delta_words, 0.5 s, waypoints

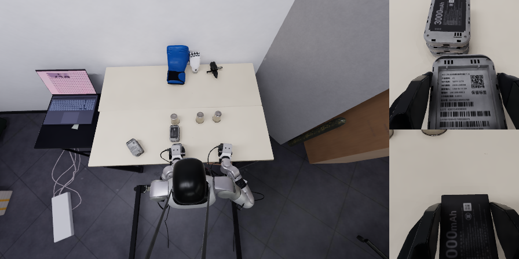R 184 949 243, 9 57 82, 99 0 -11, 48. L -113 947 232, -8 58 81, 100 1 9, 63. Camera 1006, 0 94 35, 100 0 0

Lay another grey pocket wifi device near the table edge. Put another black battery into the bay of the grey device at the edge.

R right 0 tipaway 0 close 11 L right 31 down 9 near 2 cw 2 tipright 1 close 11
